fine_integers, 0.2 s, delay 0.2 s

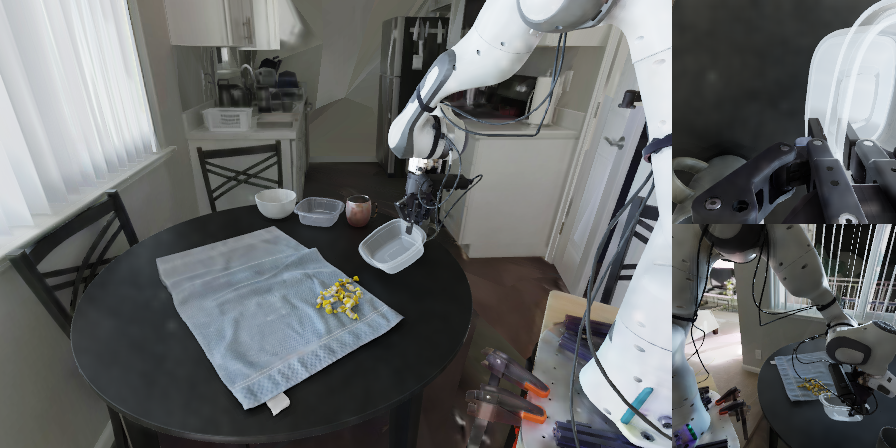R 496 -286 123, 4 9 -100, 56 82 10, 15. Camera 170 598 567, 50 -76 -42, -83 -55 0
49620,-28591,12321,9167,29910,1554,1545

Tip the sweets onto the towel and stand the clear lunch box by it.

47685,-28401,6997,10028,27229,6670,0
